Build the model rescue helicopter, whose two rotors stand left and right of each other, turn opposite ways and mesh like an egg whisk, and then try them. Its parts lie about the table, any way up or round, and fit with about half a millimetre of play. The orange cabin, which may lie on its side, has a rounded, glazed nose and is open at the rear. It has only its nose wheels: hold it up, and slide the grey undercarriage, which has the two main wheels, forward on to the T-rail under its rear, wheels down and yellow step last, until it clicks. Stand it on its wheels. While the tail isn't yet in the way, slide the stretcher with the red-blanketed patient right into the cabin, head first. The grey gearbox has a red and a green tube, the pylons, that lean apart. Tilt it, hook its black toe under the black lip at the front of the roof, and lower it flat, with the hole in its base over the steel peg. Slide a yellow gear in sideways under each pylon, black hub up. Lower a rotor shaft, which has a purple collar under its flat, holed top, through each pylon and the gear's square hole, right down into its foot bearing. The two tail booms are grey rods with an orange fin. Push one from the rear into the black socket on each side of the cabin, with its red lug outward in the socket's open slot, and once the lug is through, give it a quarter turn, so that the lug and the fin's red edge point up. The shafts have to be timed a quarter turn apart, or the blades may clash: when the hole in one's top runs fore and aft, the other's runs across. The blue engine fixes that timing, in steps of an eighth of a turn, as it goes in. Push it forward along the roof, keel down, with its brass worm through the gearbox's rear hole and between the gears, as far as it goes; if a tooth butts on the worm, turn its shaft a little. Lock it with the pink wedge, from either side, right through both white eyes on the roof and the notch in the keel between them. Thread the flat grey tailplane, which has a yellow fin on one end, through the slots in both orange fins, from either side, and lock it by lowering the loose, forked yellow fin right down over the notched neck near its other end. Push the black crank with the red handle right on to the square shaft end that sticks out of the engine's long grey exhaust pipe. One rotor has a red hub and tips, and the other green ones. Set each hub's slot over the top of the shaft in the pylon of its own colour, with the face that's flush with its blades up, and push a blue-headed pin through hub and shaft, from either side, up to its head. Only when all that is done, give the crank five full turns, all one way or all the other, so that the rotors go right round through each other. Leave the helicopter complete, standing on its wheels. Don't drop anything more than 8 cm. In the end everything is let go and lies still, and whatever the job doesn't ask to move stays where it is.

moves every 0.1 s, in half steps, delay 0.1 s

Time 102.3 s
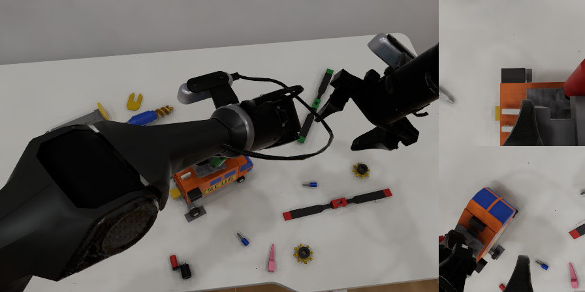C559 R546631331462591516580541456068 L493647339457585532583523550057

R548496465531464473500
R546496463529464473500
R546496465529464473500
R544498464529462473500
R544498466527462473500
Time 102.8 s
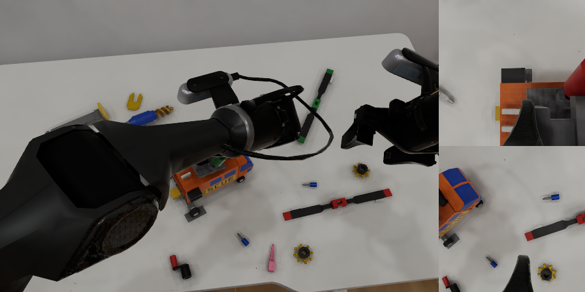C559 R555630321472593525593532485068 L493647339457585532583523550057

R542498466527462473500
R540500466527464473500
R528500481520474480500
R524500484518476482500
R522500486516476484500
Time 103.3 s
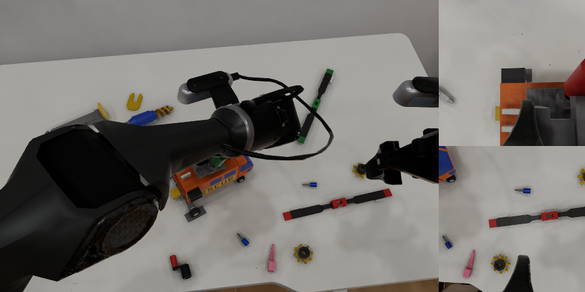C559 R563630313480592534598518510068 L493647339457585532583523550057

R522500484516476484500
R517500492513482487500
R515500493511486487500
R513500495511486489500
R513500493511486489500
